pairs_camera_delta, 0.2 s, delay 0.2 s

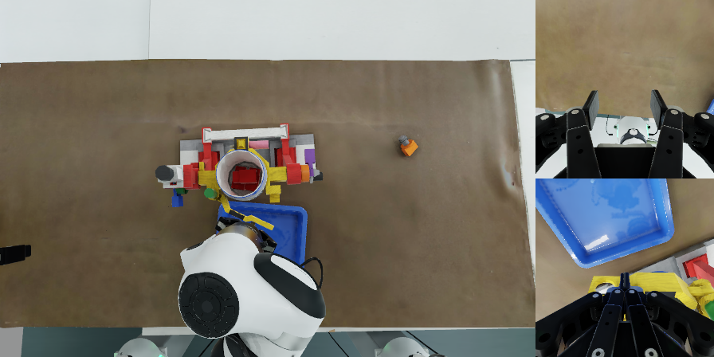R -37 108 645, 8 -6 99, -90 -43 4, 0. L -480 139 539, 0 12 99, 100 -9 1, 58. Camera 858, 0 -12 -99

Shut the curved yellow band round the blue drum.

R: position x=+30 y=-30 z=+1 rotation rx=+2.1 ry=-0.9 rz=-18.6 | L: position x=+0 y=+0 z=+0 rotation rx=+0.0 ry=+0.1 rz=+0.0 grip=+1
